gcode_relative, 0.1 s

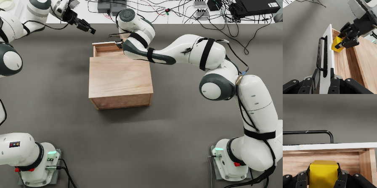R 615 46 169, 25 3 -97, 7 -100 -1, 48. L 693 259 239, -26 -81 -52, -85 -6 52, 27. Camera -67 -1 1031, 39 -3 -92, -2 -100 2

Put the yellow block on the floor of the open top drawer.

T1 G91 G1 X0.0 Y0.0 Z0.0 A0.0 B0.0 C0.0 S8.7
T2 G91 G1 X0.0 Y0.0 Z0.0 A0.0 B0.0 C0.0 S26.2
